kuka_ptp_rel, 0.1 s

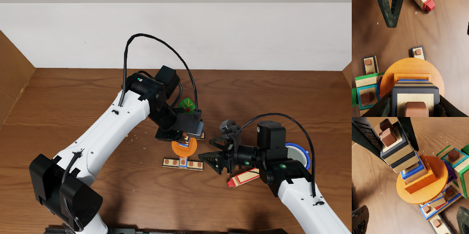R joints 9 67 39 -18 -55 -9, 259 -76 187, 28 87 -41, 74 -47 -47, 79. L joints -29 107 101 -77 31 76, 293 -2 201, -14 -49 -86, -96 27 0, 32. Camera 54 4 754, 49 3 -87, 3 -100 -2

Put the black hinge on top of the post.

R: GRIP(79.4)
L: PTP_REL {A1 -0.04, A2 0.49, A3 -0.84, A4 -0.04, A5 -1.07, A6 -0.16}
L: GRIP(0.0)
